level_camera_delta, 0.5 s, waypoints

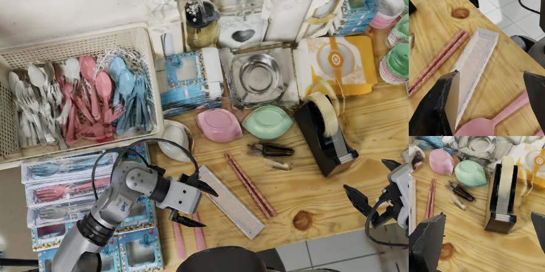R 286 701 114, -44 60 67, 84 3 54, 80. L 6 827 68, 81 51 -29, -36 5 -93, 59. Camera 907, 0 97 26, 100 0 0

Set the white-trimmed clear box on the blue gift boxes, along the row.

L557521495503549509499
